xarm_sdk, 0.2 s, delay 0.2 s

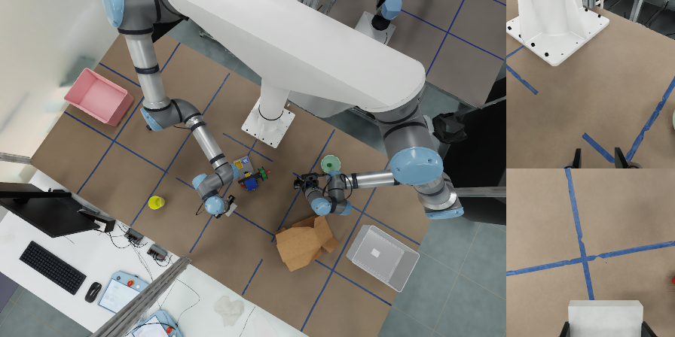R 579 60 119, 2 10 -99, -98 18 -1, 78. L 221 352 111, -39 -32 -86, -63 77 0, 42. Camera 445 151 1362, -10 -6 -99, -50 87 0
right.set_servo_cartesian([578.9, 59.9, 119.3, -179.6, 5.8, -100.2])
right.set_gripper_position(755)
left.set_servo_cartesian([220.5, 352.0, 110.7, -180.0, -30.7, -140.6])
left.set_gripper_position(407)

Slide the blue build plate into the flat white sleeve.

right.set_servo_cartesian([578.9, 59.9, 119.3, -179.6, 5.8, -100.4])
right.set_gripper_position(644)
left.set_servo_cartesian([340.4, 249.5, 104.2, -180.1, -31.4, -133.1])
left.set_gripper_position(486)
